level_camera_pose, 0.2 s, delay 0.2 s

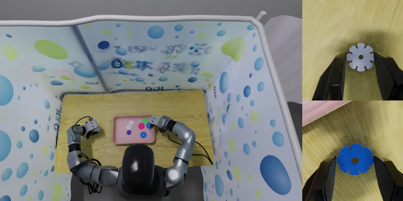R 95 1099 231, -1 100 -1, 41 1 91, 40. L -324 1096 218, 45 86 22, 43 0 -90, 30. Camera 1134, 2 93 36, 100 -2 0
R524775308499600499541501591040 L419774304545586522543500410030

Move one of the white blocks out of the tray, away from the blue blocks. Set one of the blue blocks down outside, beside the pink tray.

R526778309500600500542500591000 L416778303544587520542500409019
